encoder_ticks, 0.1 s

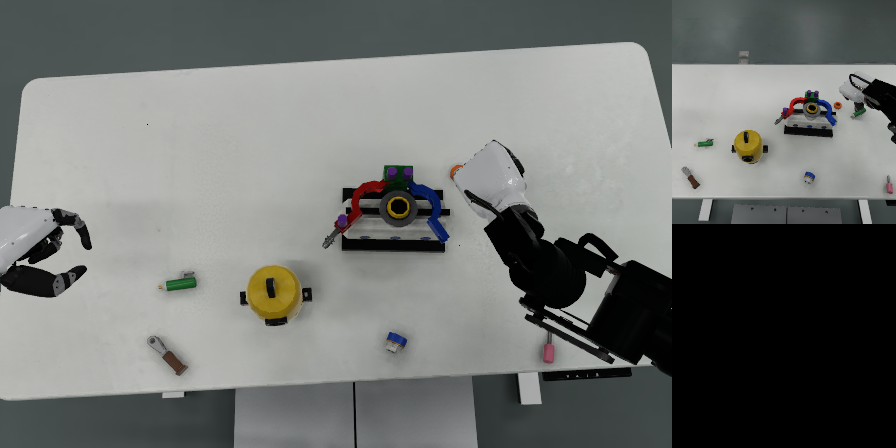R joints 56 -33 23 98 -123 42 -28, 467 -194 119, 9 -5 -100, 89 46 5, 38, tips -42 121 189, -44 177 205, -49 122 152, -69 128 142, -89 134 133. L joints -111 92 38 -99 64 -24 -14, 348 346 219, -2 -65 -76, 99 -13 9, 21, tips 37 100 198, 41 157 210, 44 111 155, 65 115 148, 87 119 142. Camera 158 27 959, 30 0 -95, 0 -100 0
2690,1678,2309,3168,649,2525,1732,38,-42,121,189,-44,177,205,-49,122,152,-69,128,142,-89,134,133,786,3094,2482,920,2782,1776,1885,21,37,100,198,41,157,210,44,111,155,65,115,148,87,119,142

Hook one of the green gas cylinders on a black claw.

2691,1683,2300,3156,639,2522,1733,36,-42,121,189,-44,177,205,-49,122,151,-69,128,142,-89,134,133,785,3095,2482,921,2782,1775,1883,26,37,101,197,41,156,210,44,111,155,65,115,148,87,119,142
